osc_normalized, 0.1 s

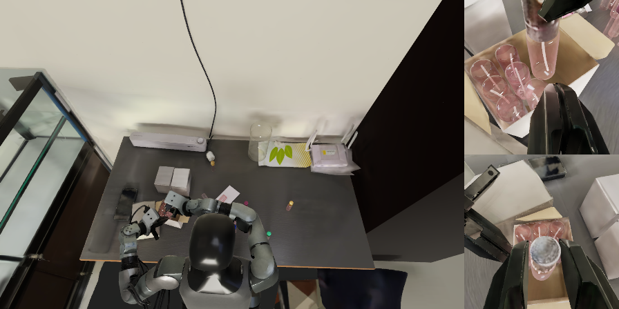R 257 226 148, 22 79 -58, 97 -26 0, 22. L 224 247 90, 58 -62 -52, -74 -67 -2, 0. Camera -114 -42 1103, 56 3 -83, 7 -100 1

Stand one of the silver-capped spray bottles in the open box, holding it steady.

[0.001, -0.001, -0.032, 0.000, 0.000, 0.000, 0.71, 0.005, -0.003, 0.000, 0.000, 0.000, 0.000, 1.00]
